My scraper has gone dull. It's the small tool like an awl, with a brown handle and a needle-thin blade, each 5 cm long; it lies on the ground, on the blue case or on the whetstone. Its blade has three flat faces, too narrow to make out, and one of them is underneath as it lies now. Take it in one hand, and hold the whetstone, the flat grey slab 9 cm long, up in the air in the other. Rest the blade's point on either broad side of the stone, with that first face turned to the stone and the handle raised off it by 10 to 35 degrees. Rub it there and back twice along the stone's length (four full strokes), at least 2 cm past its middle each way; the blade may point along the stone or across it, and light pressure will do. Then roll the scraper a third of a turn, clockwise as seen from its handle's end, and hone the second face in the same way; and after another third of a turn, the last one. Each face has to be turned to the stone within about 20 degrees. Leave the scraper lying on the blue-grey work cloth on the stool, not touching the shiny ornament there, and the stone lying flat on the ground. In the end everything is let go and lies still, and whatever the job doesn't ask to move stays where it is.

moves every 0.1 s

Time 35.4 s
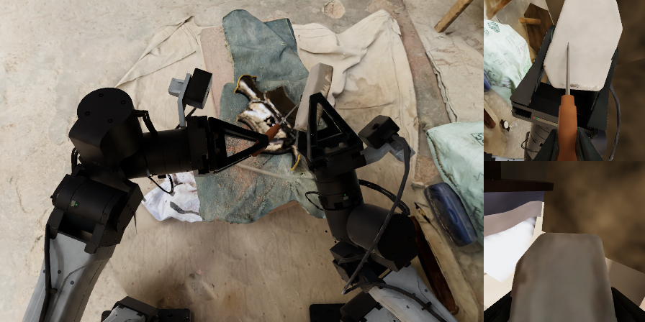C567 R523600317470445578496583556058 L508607302598508517512404473013

R501501501 L497512474500504500490
L499511479500504499490
L502507485500504499490
L503506489500504500490
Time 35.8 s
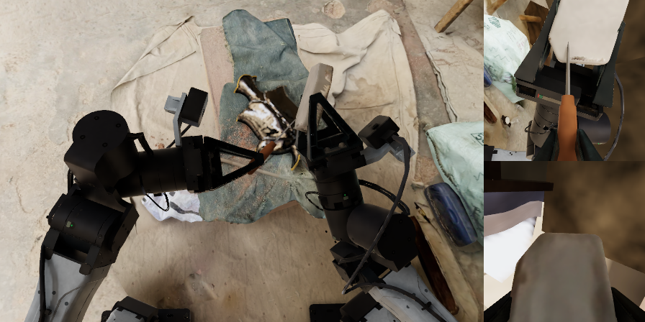C567 R523600317470445578496583556058 L507610298598508517512405473013

L506501493500505500490
L507499495499505500490
L509495502499505500490
L511490508499505500490
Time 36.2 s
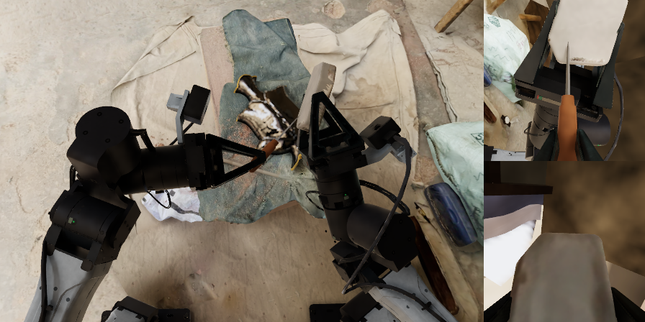C567 R524600318472446579496583556058 L508609299598508516512404473013

L513487515500505500490
R497501499 L513486518500504500490
R497501499 L512487517500504500490
R497501499 L511488516500504500490
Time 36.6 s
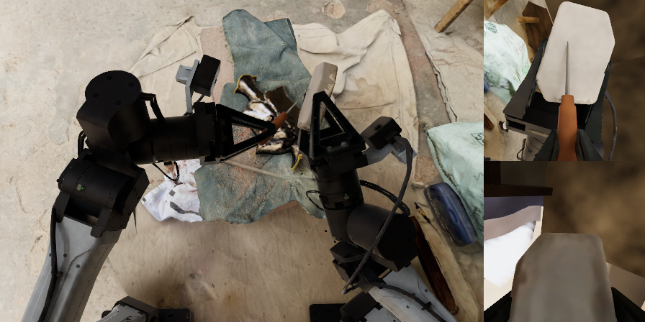C567 R524600318472446579496583556058 L511604307599508515512405473013

R497501499 L508491511500504500490
R497500499 L507493506500504500490
R497500499 L506497500499504500490
R497501499 L506499497499504500490
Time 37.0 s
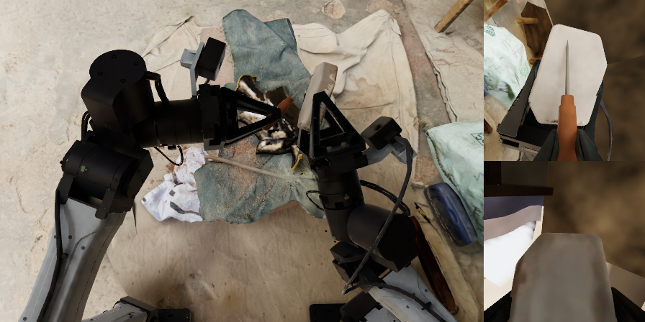C567 R524600318472445579496583556058 L512602310599508514512405473013

R497501500 L505503492499504500490
R497501500 L505506489500504500490
R497501500 L502510482500504500490
R497501500 L499515475499504500490
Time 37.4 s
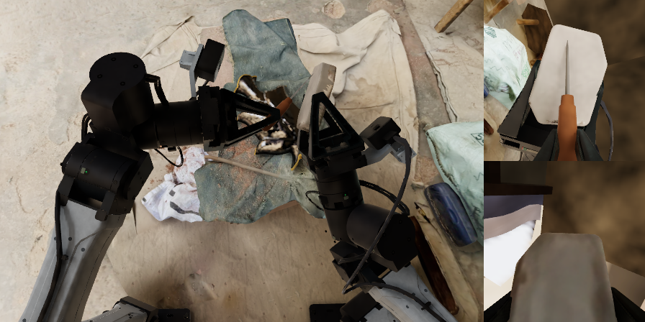C567 R523600318471446579497583556058 L512603310598508516512405472013

L496518466499505500490
R501497499 L495520460498507500490
R503497500 L496519460498507500490
R504497501 L496518462498508500490
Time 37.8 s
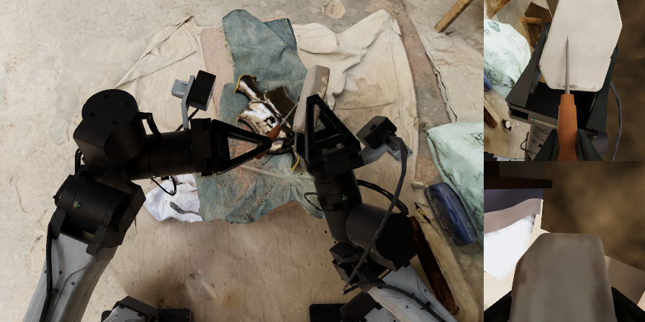C567 R522601317468446578496583556058 L509608301598508516513405472013

R505497501500503501490 L498514469499507500490
R505497501500503501490 L499512474499507500490
R505497501500503501490 L502508481499507500490
R505497501 L503507485499507500490
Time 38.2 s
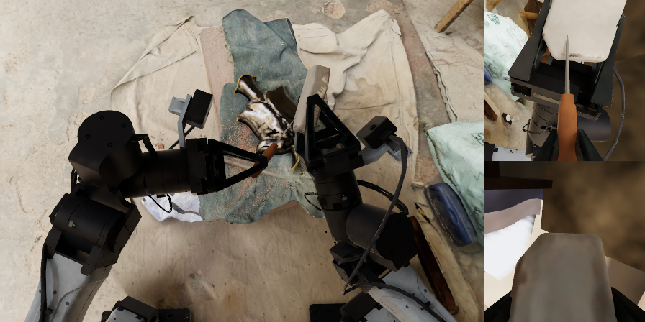C567 R522601317468446578497583556058 L508610296599508515512405472013

R504497501 L505503490498507500490
R503497500 L507501492498506500490
R503497500 L509497500499506500490
R501497499 L510492508499506500490
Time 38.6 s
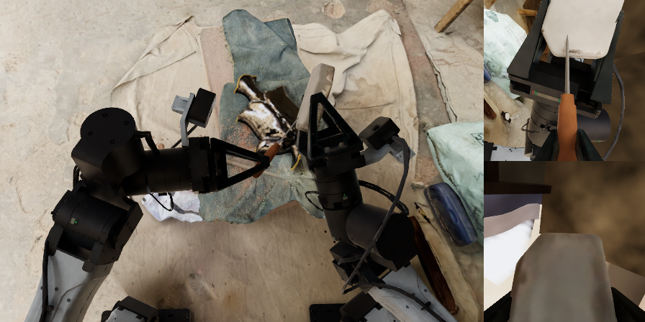C567 R524600318472446579497583556058 L509610297599508513512405472013

R499498499 L512488516499506500490
R497500499 L513486520499505501490
R496501499 L512487520499504501490
R496501499501497499490 L510487518499504500490
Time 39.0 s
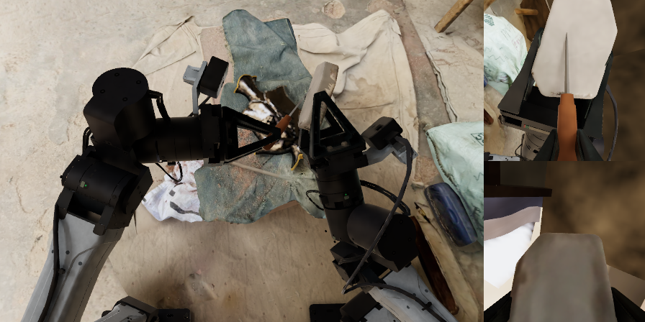C567 R524600318473446579498583556058 L513604305599509511511405472013

R496501499 L508491511499503500490
R496501499 L506494507499503500490
R497502499 L499497503499503500490
R497502500 L494498501499503500490
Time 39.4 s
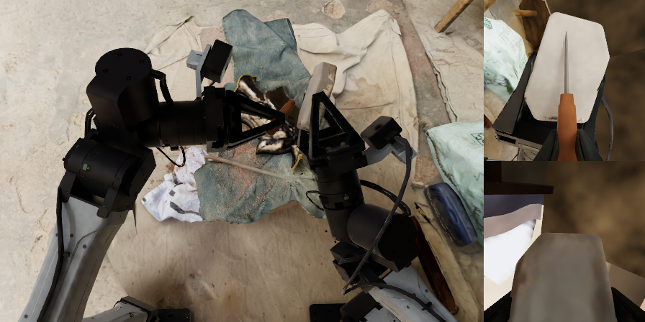C567 R523599317471445578497582557058 L513602308599509510511405472013

R494506498500498492490 L484504498502501501490
R494510498499499486490 L477509496504498501490
R491515496500500475490 L475517488506495502490
R490518493501501467490 L477524479508493503490
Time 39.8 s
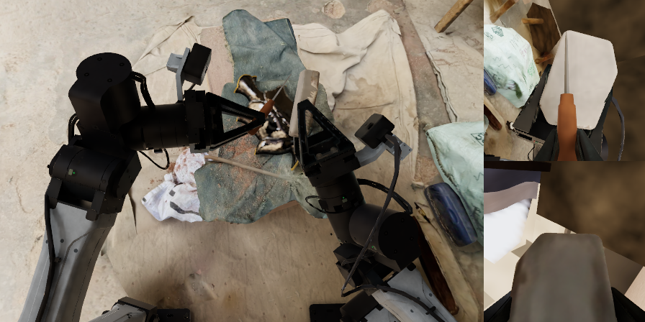C567 R519602315458449575506581558058 L507606309598510516515406471013

R488520493503502460490 L480525474510494505490
R486521493505501457490 L480525478511493507490
R486519493508501456490 L481527485512495509490
R488519493510501455490 L481532488510496512490
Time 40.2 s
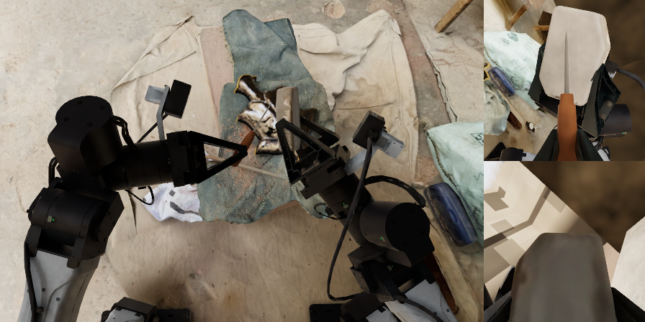C567 R514608312437466570535568564058 L501611301596514523522411460013

R489518493513501456490 L483534492511500513490
R492516494515501457490 L484535492512502513490
R495514495517502459490 L485534494515505513490
R497514498518502460490 L487532494517508513490
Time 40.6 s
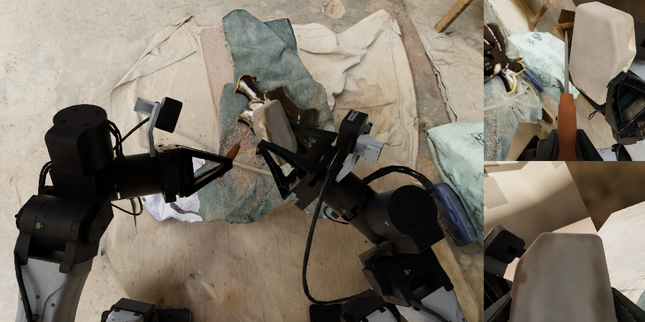C567 R509611308423484562553539575058 L495620300594524526534421449013

R498514500520502462490 L490529496521510512490
R500515502520502463490 L492525498524512512490
R501513503521502466490 L494519499527512510490
R503510503521502468490 L495515500529512509490
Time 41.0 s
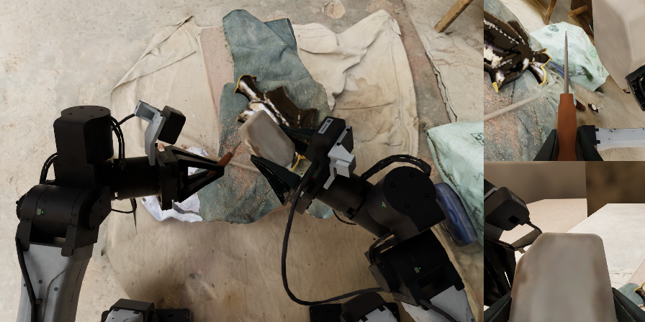C567 R507616307417499556556505582058 L492628301592532525539439431013

R505507504519503474490 L497510500527511508490
R506505505517503478490 L497510501524509507490
R507503506513504484490 L498509502517506505490
R507501507510504488490 L498508502512504503490
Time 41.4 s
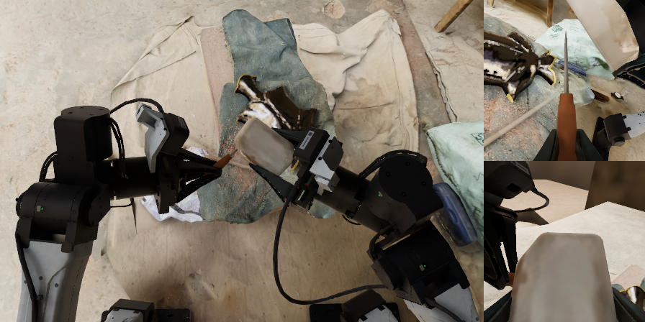C567 R506618306416507554552482583058 L491629302591533525537461416013

R508498507507505493490 L499508501506503502490
R508496507505506496490 L499507500503502501490
R508495507504506498490 L500505500
R508494507504506499490 L500506500
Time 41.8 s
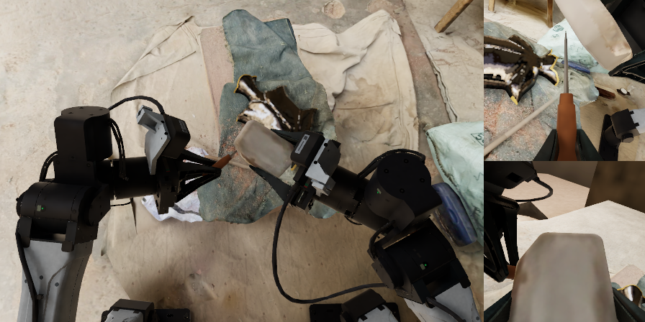C567 R506619306416509553550477583058 L491630302591533525536466413013

R508494507503506499490 L500505500
R507494506503506500490 L500505500
R506495505502505500490 L500502499
R504498504501504500490
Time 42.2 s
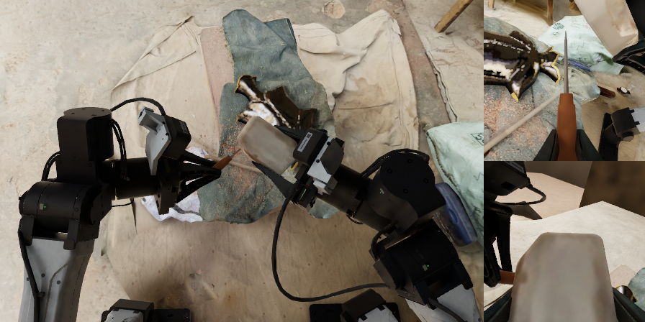C567 R507618307418508556553475581058 L491631302591533525536465414013

R502498502
R501498501
hold
hold
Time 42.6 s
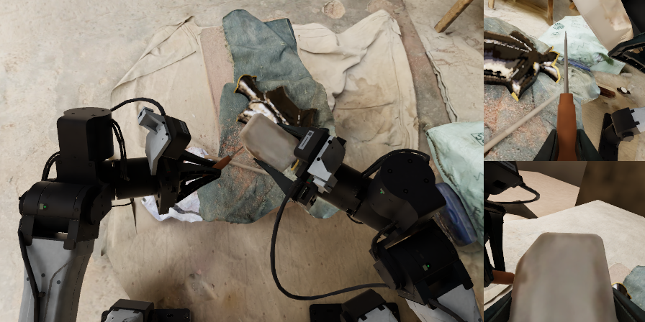C567 R508618308419508558555475580058 L491631302591533525536465414013

R499499498
R499499499
hold
L503496499
L505493499
L506491500
L506489501
L506488501502501499490
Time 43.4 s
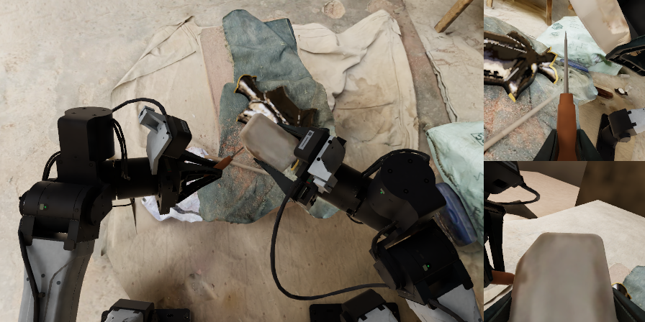C567 R508618308419508558555475580058 L491631302591533524536463414013

L505489502
L505490502
L505490501
L505489500503501499490
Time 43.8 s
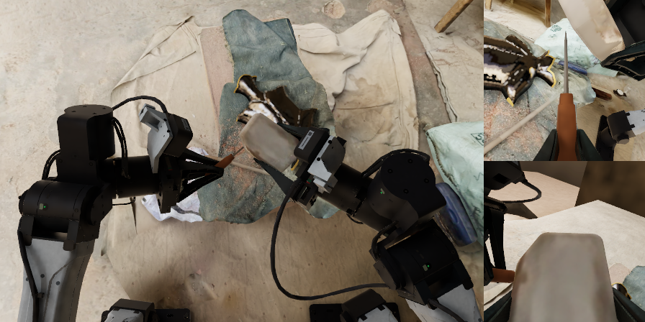C567 R508618308419508558555474580058 L492629302592532524535463414013

L504489499
L504489499
L505488498
L505488498503501499490
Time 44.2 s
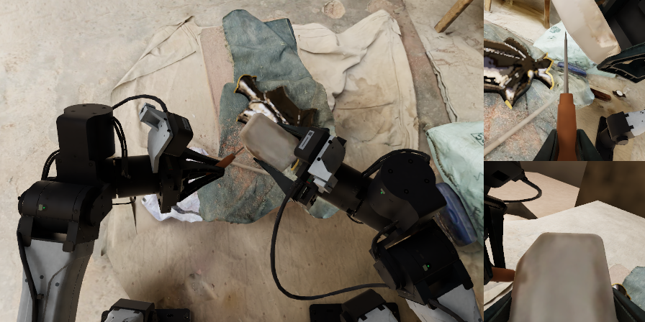C567 R508618308419508558555474580058 L492628302592532524535464414013

L505488498503501499490
L504488498503501499490
L504487497503501499490
L504487497503501499490
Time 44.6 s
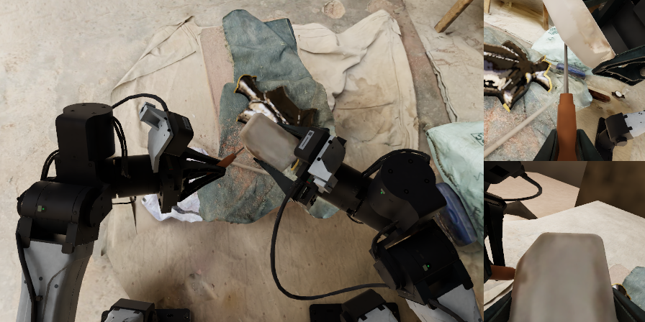C567 R508617308419508558555474580058 L493627302592531524534464413013

L505488497503501499490
L505488496503501499490
L505487496504501499490
L500500500500500500490
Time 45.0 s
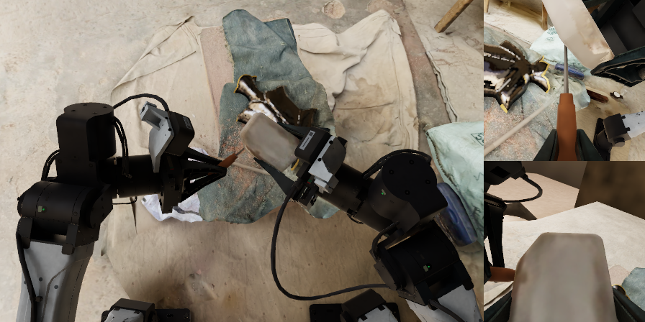C567 R508617308419507558555474579058 L493627301592531523534463414013

hold
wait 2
R500501500 L498495499
R500500499 L494491499
L493489500
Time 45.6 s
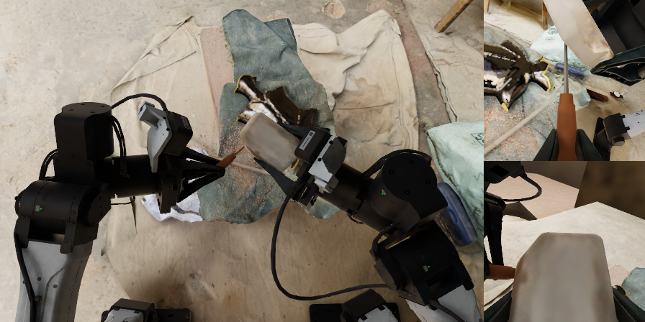C567 R508617308419507558555474579058 L492626302592531523535463414013

L493488502
L500493500
L505496500
L513501497
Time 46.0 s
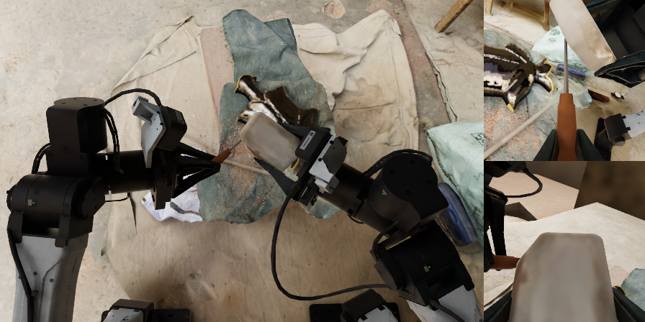C567 R508617308419507558555474579058 L491625302592532524535463414013

L519505496
R500502500 L524509492
L524508492
L522505494503496500490
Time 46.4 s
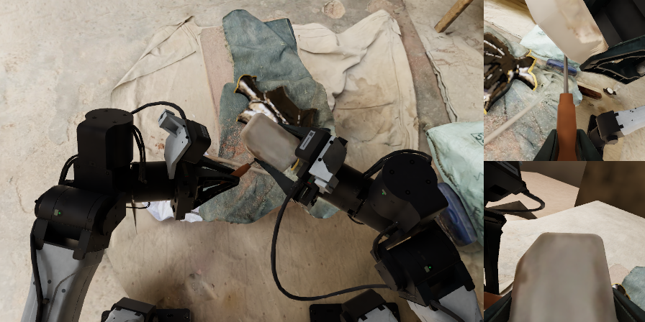C567 R508617308419508558555474579058 L499630298593532518531460413013

L520503497504495499490
L515500500504495499490
L510498501504495499490
L505496504504495499490
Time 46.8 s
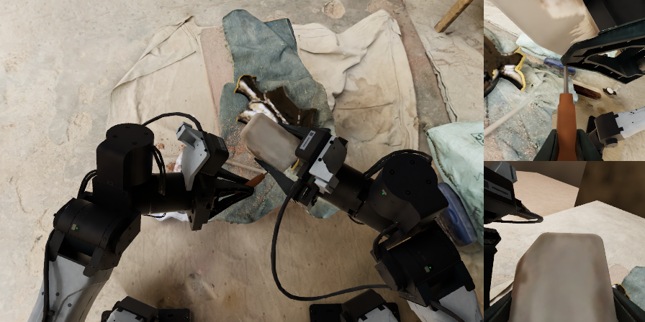C567 R508617308419508559555474579058 L503633296593533519532461414013

L502495505503496499490
L498492504503497499490
L495490503503497500490
L489487505503497500490
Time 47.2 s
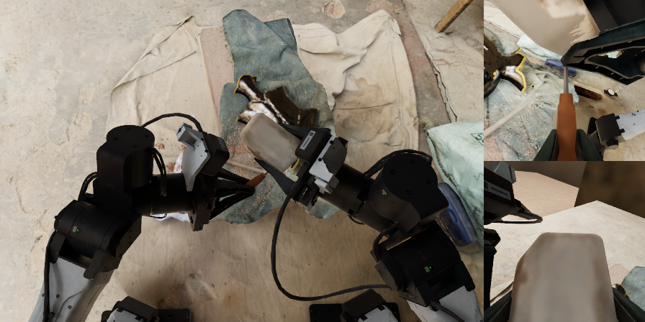C567 R508617308419508559555474579058 L503633296592532520533461414013

L482484507503498500490
L478480509503499499490
L479481508
L481483506
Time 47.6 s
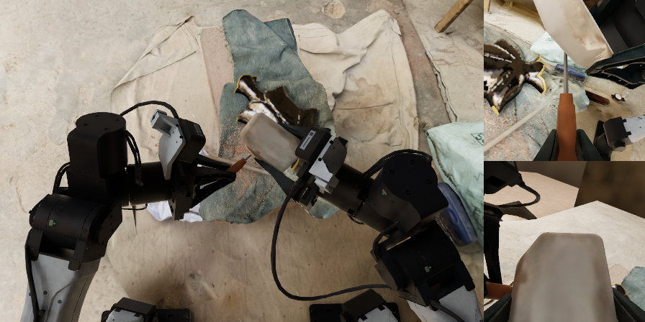C567 R508617308419508559555474579058 L496628300592531525536463415013

L483484504500503500490
L488488501500503500490
L492491499500504500490
L497494497500503500490
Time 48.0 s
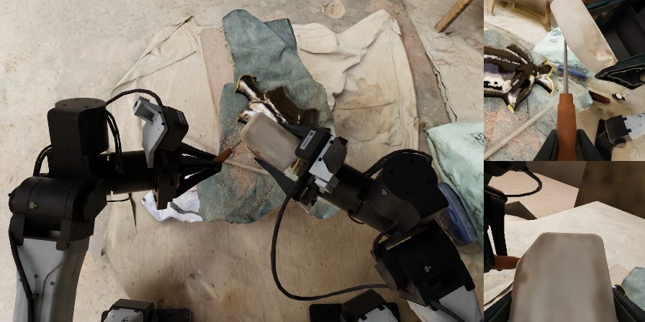C567 R508617308419507558555474579058 L491625303592532524536463414013

L499495498
L501495497
L501494497
L500500500500500500490
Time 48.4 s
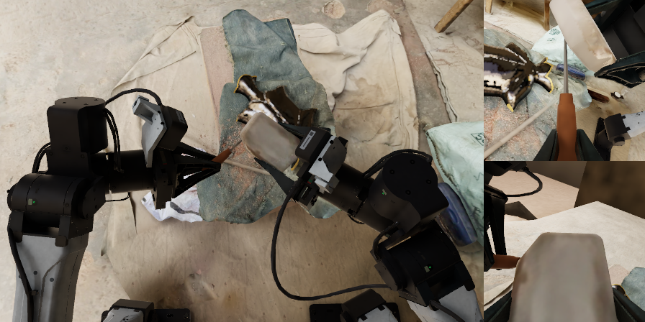C567 R508617308419507558555474579058 L491625302592532524535463414013

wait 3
L501497498
L502494496
L504497497
L506499498
L511502496
L516505495
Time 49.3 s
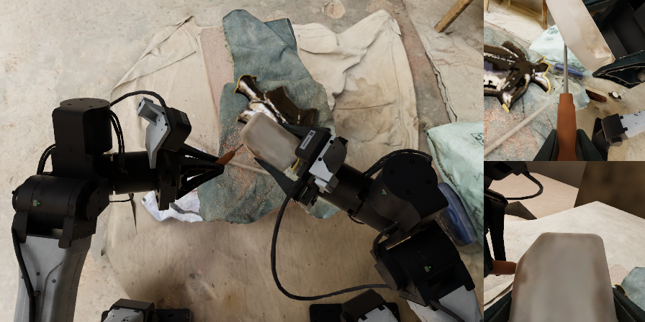C567 R508617308419507559555474579058 L493626301592532522534461414013

L519506493
L520506494503497500490
L519505495503497500490
L518504497503496500490
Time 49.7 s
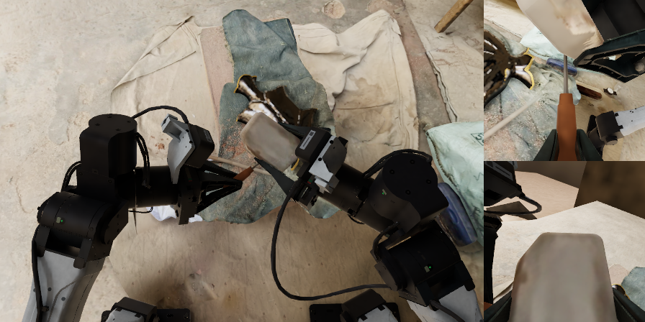C567 R508617308419508559555474579058 L500631297592533519532460414013

L513500500503495500490
L509499500503495500490
L504496503504495499490
L501496504504496499490
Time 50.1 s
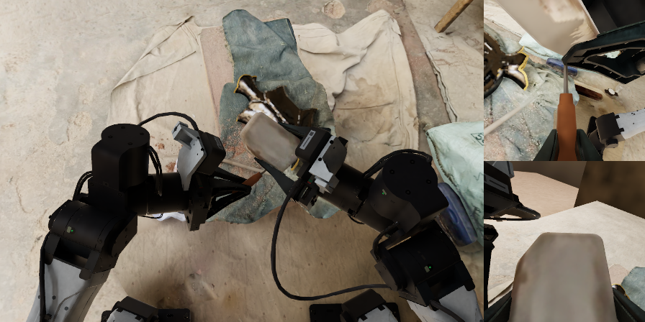C567 R508617308419508559555474579058 L502632296592533521533461414013

L498493504503497499490
L495491503503497500490
L488487505503497500490
L482484507503498500490
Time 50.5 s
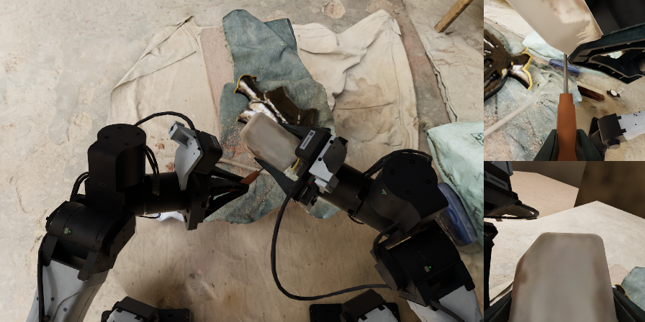C567 R508617308419508559555474579058 L500631297592533523535462415013

L479480508
L479481508
L481483506
L482484503500503500490
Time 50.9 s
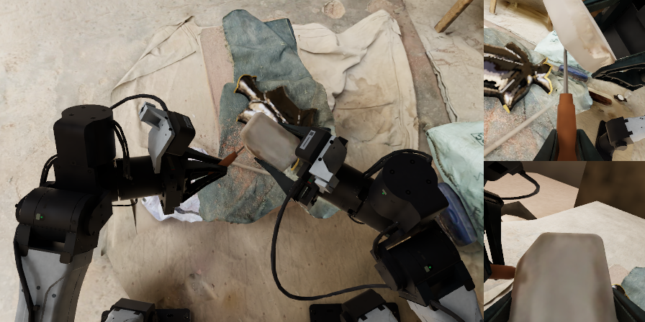C567 R508617308419507559555474579058 L492625302591532527538463415013

L488489500500504500490
L492491498500504499490
L496498499500504500490
L497503501
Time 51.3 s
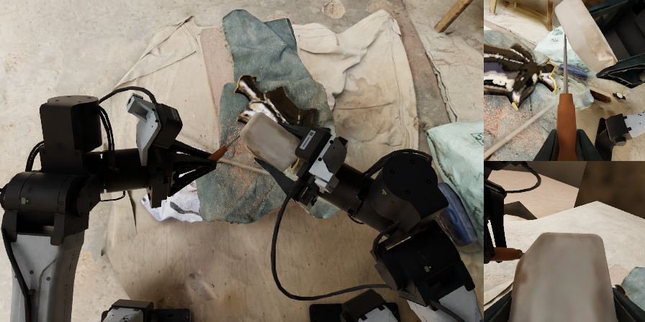C567 R508617308419508558555474579058 L489624303591532525536463414013

R499501500500499497490 L495510504506502504490
R498501500500498495490 L492515507511500509490
R496501499498497493490 L489516506520500515490
R495500497497496491490 L487515504527499521490
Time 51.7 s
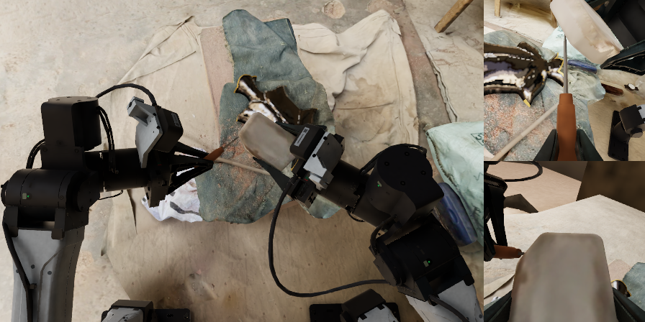C567 R508618309419513558553473580058 L487627305589536527537477410013

R495500495494495492490 L485514503535499524490
R495502493492494493490 L484514502539499525490
R494505492487493496490 L484512506542502524490
R494506491483493498490 L485508512543504524490
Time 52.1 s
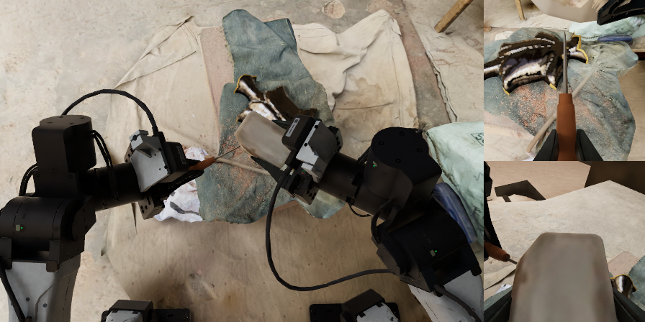C567 R506618309419523554549476584058 L483631304581543540536517408013

R494506490478493502490 L487502515543508524490
R494505488473494506490 L488497516541510524490
R495504488469495511490 L492491513537512522490
R495503487466496514490 L494486510534512520490
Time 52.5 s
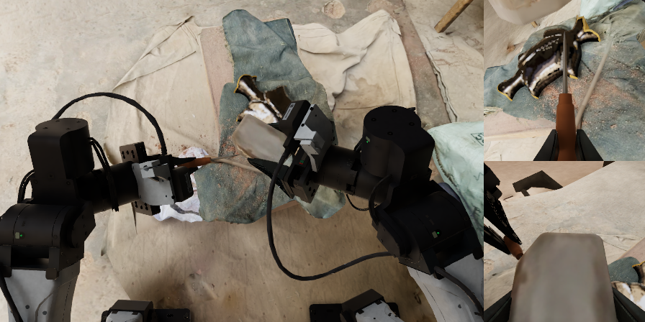C567 R505620308416532545547498588058 L481631307577544546517555418013

R495502487469496514490 L496485508527511516490
R495500486472497514490 L497488506520510513490
R495498487478497512490 L498494504512506510490
R496496488484497510490 L498498503507504507490
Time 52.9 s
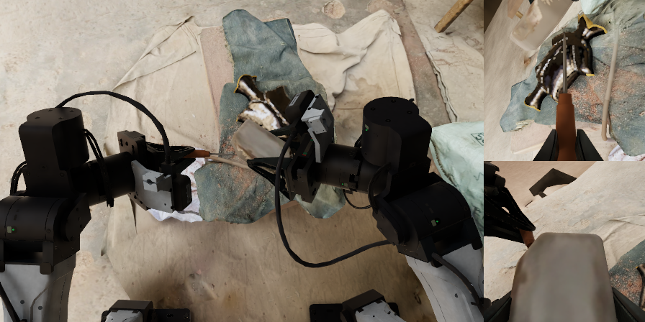C567 R505621307413534537546525585058 L480627309577544547501572430013

R496495490489497507490 L498500500503502504490
R497496492493497505490 L498499500501500503490
R497496493495497503490 L498498501
R498496494497497502490 L498498501
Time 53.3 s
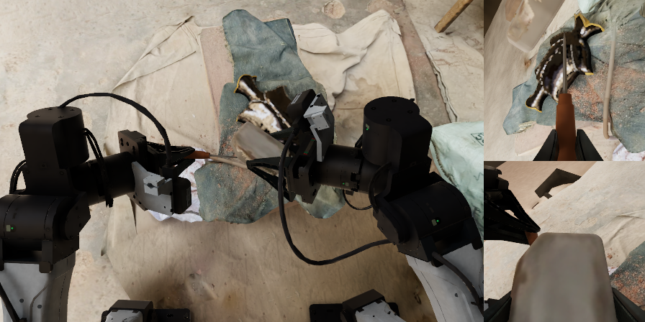C567 R505621306412533535545531584058 L480627309577544546498573432013

R498496495498497502490 L498499501
R498496495499497502490 L498501501
R499498496 L499502501
R499499498 L499501501
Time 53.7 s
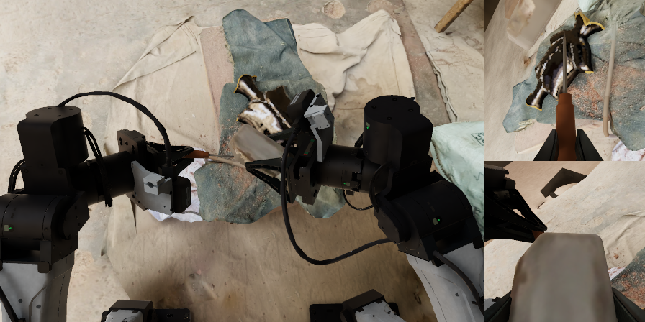C567 R504620305411532532542533584058 L480627309576545546498573432013

hold
hold
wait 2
L503498503
L506495505
